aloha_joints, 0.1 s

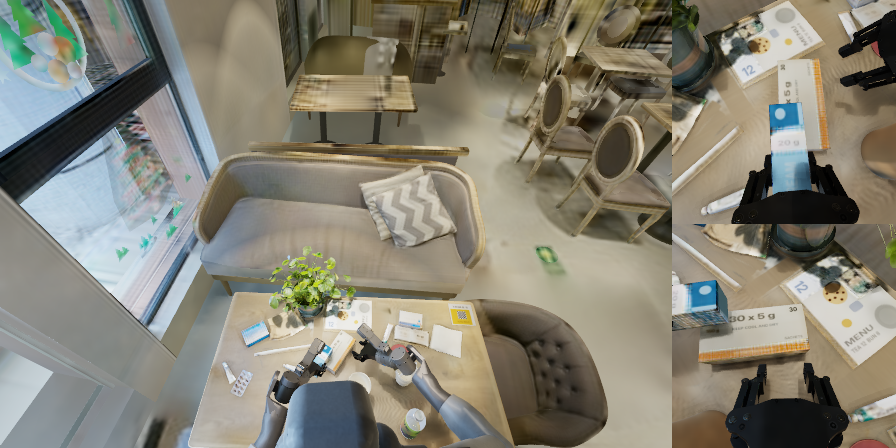R joints 13 40 -41 -97 29 36 15, 439 -96 88, 47 53 -70, 75 -67 0, 45. L joints 10 10 21 -116 9 59 -20, 384 63 104, 55 -38 -75, -56 -83 0, 38. Camera -54 9 1356, 69 -2 -73, -4 -100 0
[0.181, 0.179, 0.360, -2.017, 0.155, 1.038, -0.358, 0.53, 0.228, 0.702, -0.717, -1.698, 0.498, 0.627, 0.254, 0.62]

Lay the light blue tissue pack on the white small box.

[-0.019, 0.085, 0.432, -1.838, 0.170, 1.067, -0.355, 0.45, 0.228, 0.702, -0.717, -1.697, 0.498, 0.627, 0.255, 0.61]
